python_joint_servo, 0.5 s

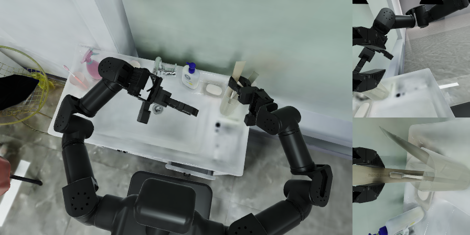R joints -65 -56 55 -92 85 -47 24, 648 -203 177, 73 33 -60, -33 94 12, 36. L joints -74 38 -55 -88 -3 -58 -57, 404 -30 315, -5 -87 -49, 26 47 -85, 48. Camera 149 -21 1158, 25 6 -97, 21 -98 0
right.servo_j([-1.138, -0.972, 0.968, -1.608, 1.480, -0.827, 0.412])
right.gripper.move(0.036)
left.servo_j([-1.293, 0.660, -0.951, -1.536, -0.057, -1.012, -0.993])
left.gripper.move(0.048)

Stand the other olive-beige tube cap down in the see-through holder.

right.servo_j([-1.116, -0.925, 0.974, -1.537, 1.396, -0.847, 0.513])
right.gripper.move(0.000)
